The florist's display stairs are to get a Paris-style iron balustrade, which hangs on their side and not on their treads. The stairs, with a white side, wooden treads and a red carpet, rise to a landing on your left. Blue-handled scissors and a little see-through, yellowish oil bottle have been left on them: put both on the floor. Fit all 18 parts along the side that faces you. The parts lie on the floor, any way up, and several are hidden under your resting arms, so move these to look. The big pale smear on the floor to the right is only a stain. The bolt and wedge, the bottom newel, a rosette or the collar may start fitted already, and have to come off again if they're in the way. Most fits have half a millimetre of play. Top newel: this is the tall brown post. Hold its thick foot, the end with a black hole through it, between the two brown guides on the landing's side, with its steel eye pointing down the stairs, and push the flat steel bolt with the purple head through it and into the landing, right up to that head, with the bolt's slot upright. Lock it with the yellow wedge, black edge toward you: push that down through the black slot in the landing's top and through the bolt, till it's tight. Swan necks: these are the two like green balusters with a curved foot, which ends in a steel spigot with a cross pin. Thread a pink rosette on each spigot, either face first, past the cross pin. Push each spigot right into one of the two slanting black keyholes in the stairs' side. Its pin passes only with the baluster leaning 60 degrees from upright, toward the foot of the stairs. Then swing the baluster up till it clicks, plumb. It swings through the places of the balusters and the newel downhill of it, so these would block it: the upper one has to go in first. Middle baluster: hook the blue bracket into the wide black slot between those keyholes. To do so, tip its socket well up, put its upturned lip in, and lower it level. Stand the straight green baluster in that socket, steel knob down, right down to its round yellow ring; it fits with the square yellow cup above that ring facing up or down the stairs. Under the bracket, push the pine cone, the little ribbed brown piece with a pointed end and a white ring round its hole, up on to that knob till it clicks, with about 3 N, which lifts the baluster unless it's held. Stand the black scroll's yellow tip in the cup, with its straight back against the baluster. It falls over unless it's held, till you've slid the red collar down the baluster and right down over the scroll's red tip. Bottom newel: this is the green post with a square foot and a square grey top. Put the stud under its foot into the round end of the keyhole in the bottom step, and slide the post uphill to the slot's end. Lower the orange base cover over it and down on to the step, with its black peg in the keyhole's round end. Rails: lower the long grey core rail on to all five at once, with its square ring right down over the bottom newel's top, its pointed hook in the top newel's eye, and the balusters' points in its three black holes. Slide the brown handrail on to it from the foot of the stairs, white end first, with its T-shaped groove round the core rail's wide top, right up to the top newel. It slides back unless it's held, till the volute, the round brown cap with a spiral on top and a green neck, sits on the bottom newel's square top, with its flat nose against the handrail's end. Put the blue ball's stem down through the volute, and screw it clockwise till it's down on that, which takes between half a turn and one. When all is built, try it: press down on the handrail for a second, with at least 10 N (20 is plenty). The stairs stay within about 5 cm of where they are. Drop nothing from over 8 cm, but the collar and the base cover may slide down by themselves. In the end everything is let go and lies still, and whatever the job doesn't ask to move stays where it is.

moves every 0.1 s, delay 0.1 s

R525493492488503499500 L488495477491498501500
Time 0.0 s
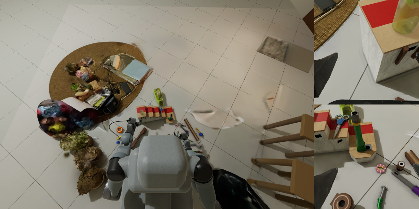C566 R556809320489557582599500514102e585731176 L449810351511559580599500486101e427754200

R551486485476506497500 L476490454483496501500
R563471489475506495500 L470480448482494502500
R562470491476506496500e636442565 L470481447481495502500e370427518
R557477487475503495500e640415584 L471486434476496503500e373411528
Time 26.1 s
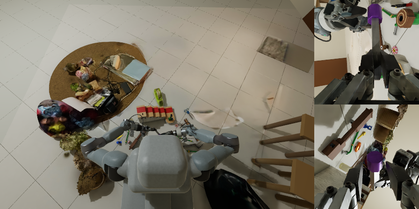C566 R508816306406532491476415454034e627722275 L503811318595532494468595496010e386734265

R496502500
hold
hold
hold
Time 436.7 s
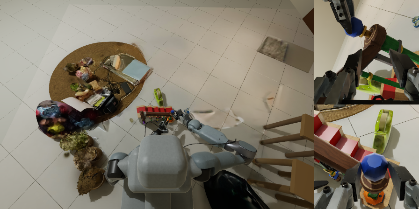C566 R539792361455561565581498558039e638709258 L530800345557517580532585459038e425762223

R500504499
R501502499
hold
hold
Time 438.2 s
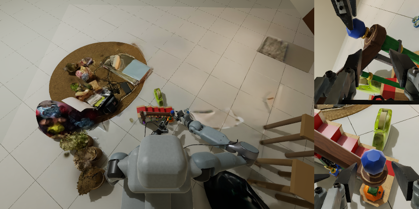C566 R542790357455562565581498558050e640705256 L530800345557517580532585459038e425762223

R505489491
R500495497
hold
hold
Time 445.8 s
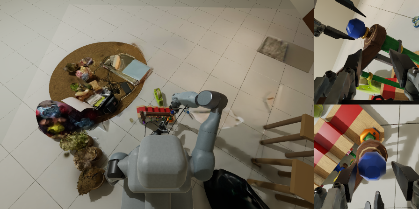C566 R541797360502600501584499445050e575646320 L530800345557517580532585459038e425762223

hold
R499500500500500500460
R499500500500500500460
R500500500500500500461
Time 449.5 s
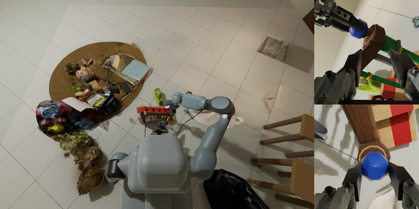C566 R540799359497600502507498600036e598665318 L530800345557517580532585459038e425762223

R502503498
R502503498
R501503498
R501503498
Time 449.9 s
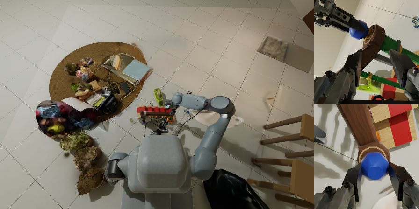C566 R540799359497600502507498600036e597664318 L530800345557517580532585459038e425762223

R501503498
R501503498
R501503498
R501503498
R501503498
R501503498
R501503498
R501503498499499499515
R501503498499499499515
R502503498500500499512
R501501498
R500501497
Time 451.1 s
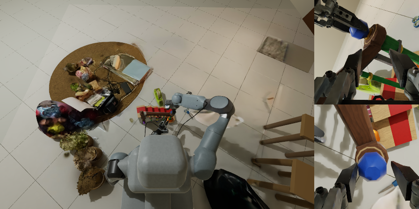C566 R540799359498600502506498600049e596664318 L530800345557517580532585459038e425762223

hold
hold
R500498501499477500500
R500496503499455500500
R502495505500449499500
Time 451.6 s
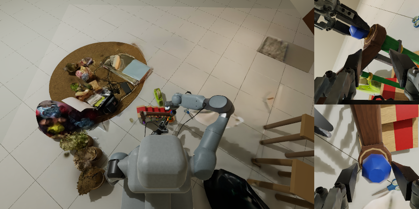C566 R540799358496600499472500596049e593661319 L530800345557517580532585459038e425762223

R503498503501449499500e478482503
R502499501500449500500
R501499501500449500500
R501499503501450500500
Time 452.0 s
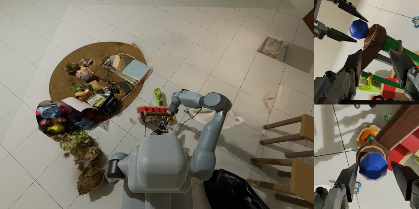C566 R541799359498600497412499548049e585655320 L530800345557517580532585459038e425762223

R500499502501449500500
R500499500500449500500
R499499498499449500500e503502500
R498499498499449501500e505503499
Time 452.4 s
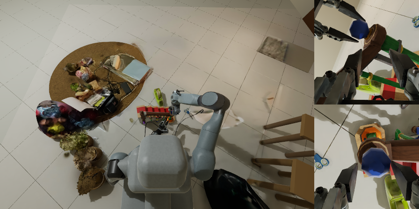C566 R543799360501600497404500471049e583653321 L530800345557517580532585459038e425762223

R496499498499450502500
R497499498499449501500
R497500497499447501500e480487501
R498500496499443500500e470481501
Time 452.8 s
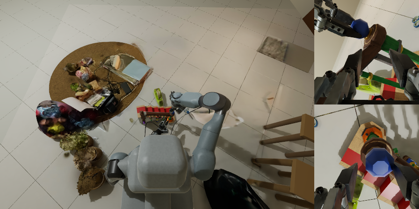C566 R542799361500600498447498415049e582653321 L530800345557517580532585459038e425762223

R503498496500442499500
R503499497499468499500
R502499497499494499500
hold
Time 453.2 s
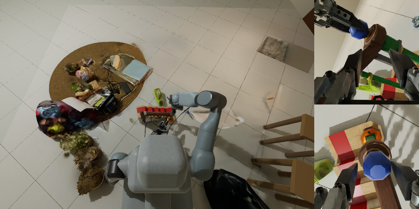C566 R542799361502600498494498400049e576648321 L530800345557517580532585459038e425762223

hold
R500499501500500500460
R500499501500500500460
R500499501500500500462
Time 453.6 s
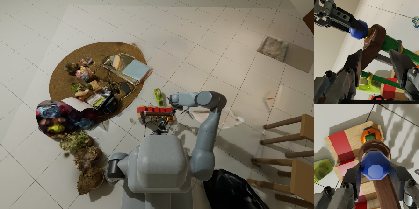C566 R542799361502600498494498400037e575648321 L530800345557517580532585459038e425762223

R500500501500500500465
R500500501500500500464
R500500501500500500464
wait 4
R500501500500519500490
R500502500500539500490
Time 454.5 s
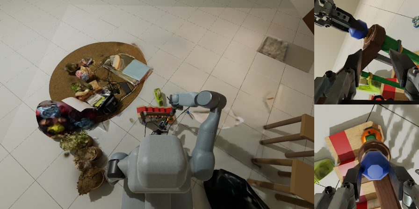C566 R542799361502600498482498402036e577649321 L530800345557517580532585459038e425762223

R500502500500544500490
R499502500500544500490e503504501
R499502499500544500490e494498501
R501502500500544499490
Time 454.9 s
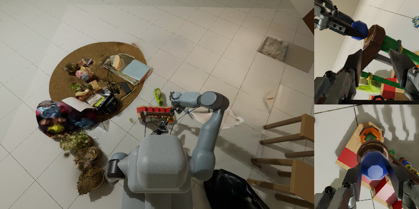C566 R542799360500600497424498435036e581652321 L530800345557517580532585459038e425762223

R501502499500536499490
R501501500500527499490
R501501499500525499490
R500501499500524499490
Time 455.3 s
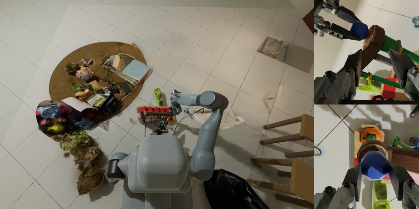C566 R542799360499600497403498478036e580652321 L530800345557517580532585459038e425762223

R500501499500524500490
R501501500500524500490e512508499
R501501499500524500490e515510499
R500501499500525500490
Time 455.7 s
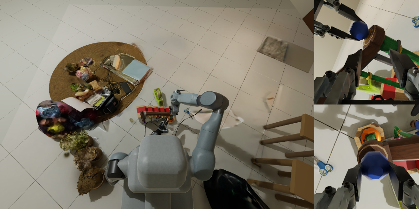C566 R542799359499600497401499514036e581653321 L530800345557517580532585459038e425762223

R500501500500525500490
R500501501500525500490
R500500501500525500490
R500500501500525500490e513509498
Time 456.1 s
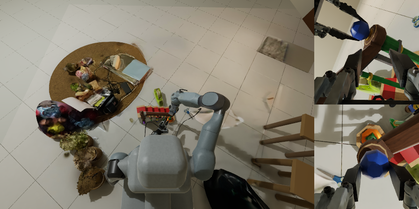C566 R542800359499600497413500549039e585655321 L530800345557517580532585459038e425762223

R499500501501526501490e514509498
R497500501501526501490
R496500499500514501490
R495500498499503501463
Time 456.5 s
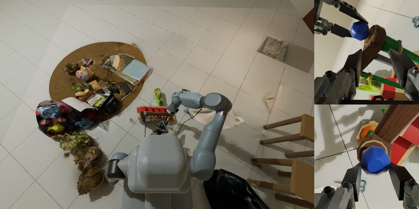C566 R542800360499600499431500573037e588657320 L530800345557517580532585459038e425762223

R495500498499500501463
R495500498500500501463
R495500498
R495500498
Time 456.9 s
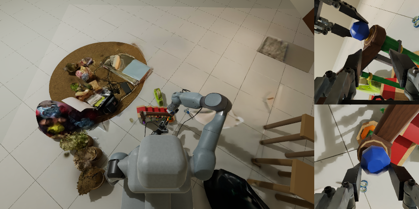C566 R542800360499600499433500574037e588657320 L530800345557517580532585459038e425762223

R495500498
R495500498
R495500498
R495500498
R495500498
R495500498
R495500498
R495500498499499502517
R495500498499499502517
R496500498500500501515
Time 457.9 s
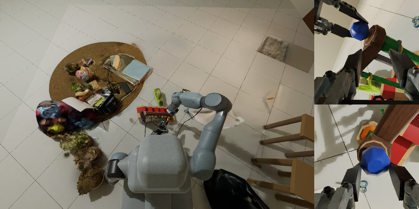C566 R541799359497600499432499573048e588657320 L530800345557517580532585459038e425762223

R502501499500500499505
hold
hold
R502500501
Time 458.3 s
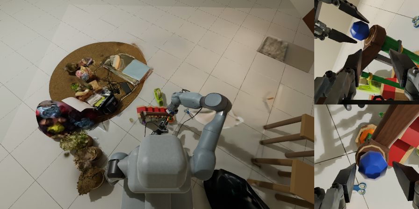C566 R541800359497600499432499573053e588657320 L530800345557517580532585459038e425762223

hold
R502489501
R503478501
R502471503501501500500
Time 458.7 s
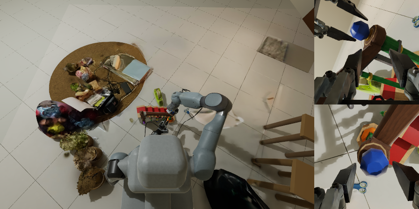C566 R542796359498600498432500573053e588655319 L530800345557517580532585459038e425762223

R501471501
R499482500
R499494500
R499499498
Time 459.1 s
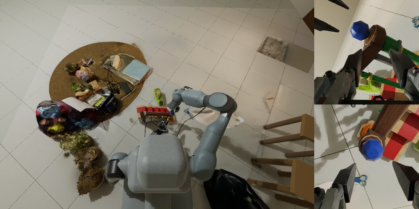C566 R542788360499600499432499574053e590650317 L530800345557517580532585459038e425762223

hold
hold
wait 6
R476497495500493504460
R453493489500486508460
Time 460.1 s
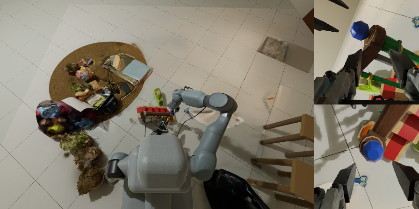C566 R539788359496600499430498572042e590650317 L530800345557517580532585459038e425762223

R441491486500483511460
R443492486500483511477
R453494489500486509491
R460496490499489507500
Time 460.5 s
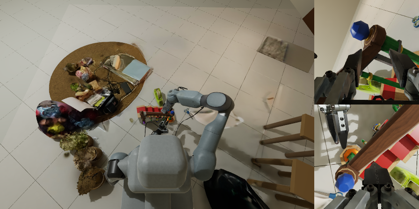C566 R517784354482598496417486554000e586650318 L530800345557517580532585459038e425762223

R479498495500494503500
R493500500
hold
hold
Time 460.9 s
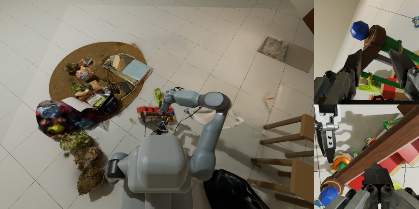C566 R511783353479598495414484549000e584651320 L530800345557517580532585459038e425762223

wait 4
R500506500
R499512499
R498515499499500501500
R498514500
R500510500
